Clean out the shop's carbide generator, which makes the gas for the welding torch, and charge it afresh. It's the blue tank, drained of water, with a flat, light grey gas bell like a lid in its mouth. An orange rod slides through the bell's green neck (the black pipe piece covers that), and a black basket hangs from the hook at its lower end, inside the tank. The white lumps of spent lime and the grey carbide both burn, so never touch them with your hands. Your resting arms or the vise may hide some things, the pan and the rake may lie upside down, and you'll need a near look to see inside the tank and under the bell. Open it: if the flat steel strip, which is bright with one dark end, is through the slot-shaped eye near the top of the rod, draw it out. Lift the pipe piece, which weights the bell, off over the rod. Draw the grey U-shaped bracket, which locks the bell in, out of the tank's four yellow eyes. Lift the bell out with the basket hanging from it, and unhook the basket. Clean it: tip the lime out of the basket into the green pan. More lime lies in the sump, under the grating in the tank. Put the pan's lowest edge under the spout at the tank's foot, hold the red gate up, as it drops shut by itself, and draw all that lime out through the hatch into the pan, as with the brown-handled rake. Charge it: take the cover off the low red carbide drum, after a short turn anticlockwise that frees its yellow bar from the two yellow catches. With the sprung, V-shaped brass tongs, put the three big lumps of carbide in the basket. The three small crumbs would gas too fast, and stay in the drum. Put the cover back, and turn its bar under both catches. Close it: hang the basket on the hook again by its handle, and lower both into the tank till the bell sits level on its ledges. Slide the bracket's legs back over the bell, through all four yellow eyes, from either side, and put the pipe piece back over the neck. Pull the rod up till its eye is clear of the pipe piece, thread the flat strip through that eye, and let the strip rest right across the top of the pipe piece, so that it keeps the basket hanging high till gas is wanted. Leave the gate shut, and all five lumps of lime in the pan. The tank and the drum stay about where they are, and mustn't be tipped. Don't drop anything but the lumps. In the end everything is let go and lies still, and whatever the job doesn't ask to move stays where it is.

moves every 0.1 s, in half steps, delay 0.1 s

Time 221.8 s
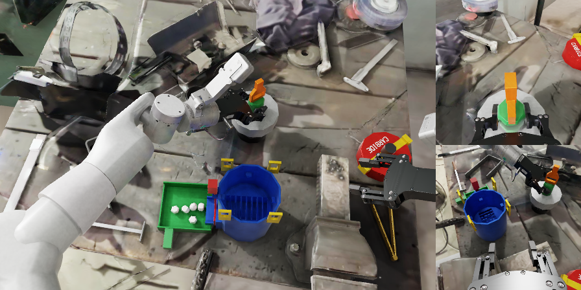C562 R561656314427557537545500589048e639634217 L524691376573548548555500416036e433643279

L499378504502496498490
L498370502502494498490
L498368502504496497490e489466493
L498370502504496497490e496470497
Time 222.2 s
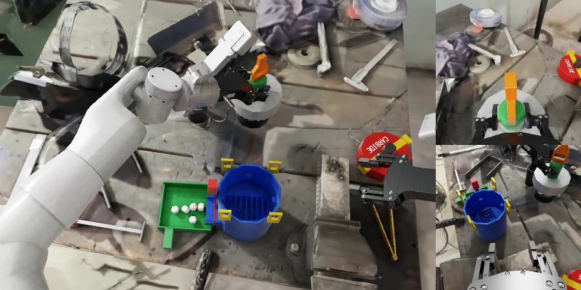C562 R561656314427557537545500589048e639634217 L523670376572549550557500418036e431634278

L500370498502494498490
L499368496502494498490
L500400470504494497490
L497436448504492497490
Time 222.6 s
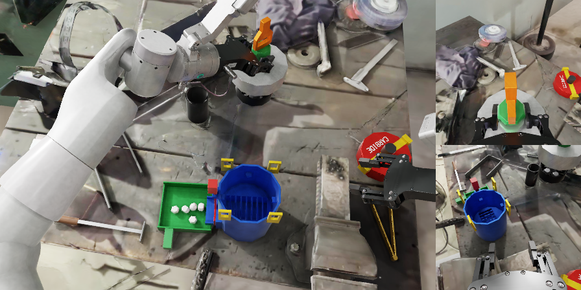C562 R561656314427557537545500589048e639634217 L522646375570548553561499420036e430628277

L493464434500492500490
L493474432502492500490e457520478
L494482428504492499490e456528476
L496496424500492498490
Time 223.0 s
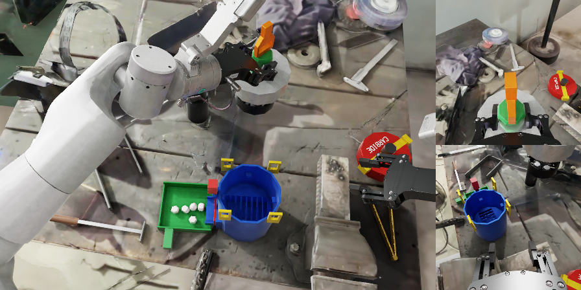C562 R561656314427557537545500589048e639634217 L521639362566548558566500425036e422628272

L497498448
L495496450502496500490
L492496441502492500490
L496496426502492500490
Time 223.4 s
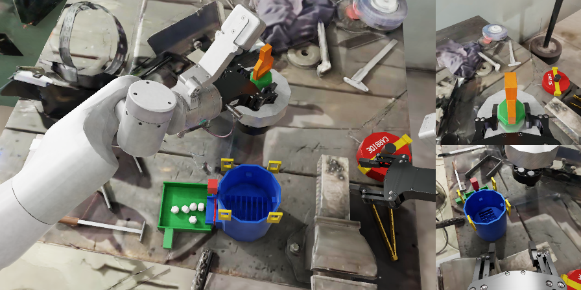C562 R561656314427557537545500589048e639634217 L520640350563548561570500428036e416631268

L495494450
L495494450502494500490
L490494441502490498490
L494492426502492500490
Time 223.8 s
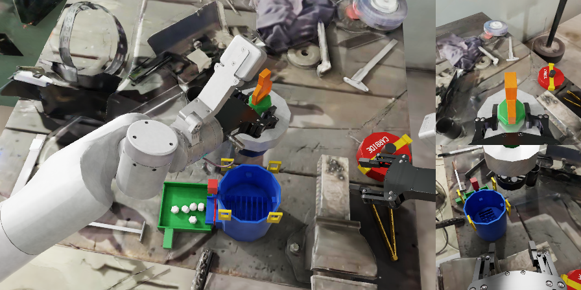C562 R561656314427557537545500589048e639634217 L519640338560548564574500432036e412631264

L496490452e488508489
L496496454504494499490e491510493
L492508441502488498490
L497512430500490500490
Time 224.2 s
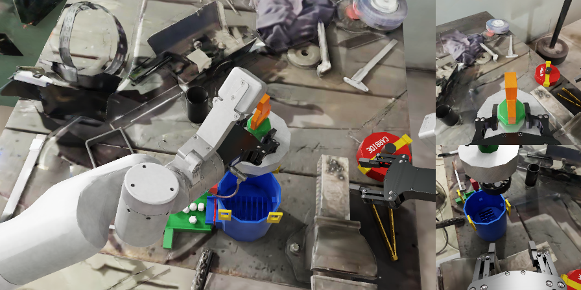C562 R561656314427557537545500589048e639634217 L518640327556547568578500437036e409632262

L497502460
L498514488504494499490
L494530501502490500490
L497542496498492502490
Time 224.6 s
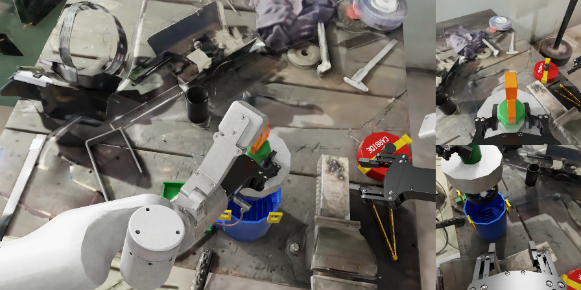C562 R561656314427557537545500589048e639634217 L517643320552547572581500442036e408632260

L501532496500494500490
L502524498
L500522500
L498518502
